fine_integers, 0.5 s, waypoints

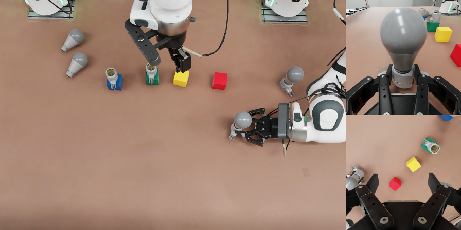R 457 20 331, 0 0 -100, -83 -56 0, 85. L 572 266 50, -13 -95 -29, -99 14 0, 46. Camera 859 22 1042, -31 0 -95, 0 100 1
45676,1965,33148,27713,-14727,23,8465,57197,26560,5025,13033,-15031,9644,4567

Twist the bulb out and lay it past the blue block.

45669,1958,33129,27718,-14724,17,8473,52539,17523,13109,13395,-14812,9852,587
